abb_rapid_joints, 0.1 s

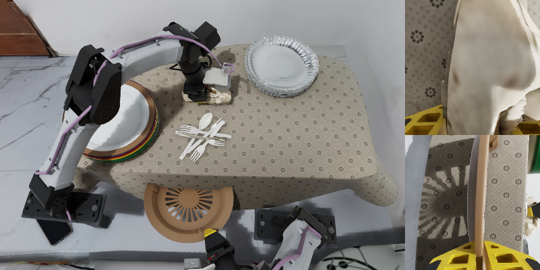R joints 139 132 44 -40 64 46, -32 -86 -41, 80 50 -34, 32 13 94, 6. L joints -39 139 118 -59 11 50, 378 -33 26, 0 -26 -97, -100 0 0, 31. Camera -113 -76 784, 42 4 -91, 9 -100 0
T_ROB_R: MoveAbsJ [139.4,132.2,43.5,-40.5,64.2,45.6], vmax, fine, tool0;
T_ROB_R: g_MoveTo 5.6;
T_ROB_L: MoveAbsJ [-38.5,139.1,117.8,-59.1,11.4,50.3], vmax, fine, tool0;
T_ROB_L: g_MoveTo 31.4;

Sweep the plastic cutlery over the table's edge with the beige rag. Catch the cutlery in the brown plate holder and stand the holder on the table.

T_ROB_R: MoveAbsJ [139.1,131.5,42.7,-40.8,65.2,45.5], vmax, fine, tool0;
T_ROB_R: g_MoveTo 0.0;
T_ROB_L: MoveAbsJ [-38.6,139.8,118.3,-60.0,11.6,50.3], vmax, fine, tool0;
T_ROB_L: g_MoveTo 0.0;
